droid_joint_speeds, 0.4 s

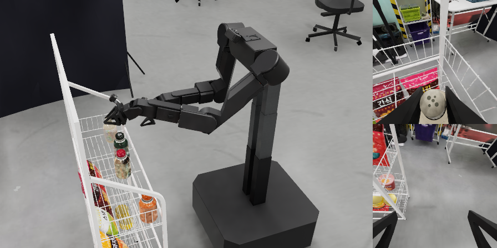R joints -5 9 0 -86 1 1 35, 601 -278 -70, 83 -10 -55, 0 -98 18, 99. L joints 49 7 -26 52 14 4 -36, 811 -34 122, 84 -33 -43, -37 -93 -1, 31. Torso joints 60. Base. Camera 1028 1627 1218, -28 -78 -56, -94 34 0

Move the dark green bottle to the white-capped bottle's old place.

[0.00, 0.00, 0.00, 0.00, 0.00, 0.00, 0.00, 0.01, 0.08, -0.02, -0.16, 0.11, 0.16, 0.13, -0.20, 0.91, 0.000, 0.000, 0.000, 0.000]
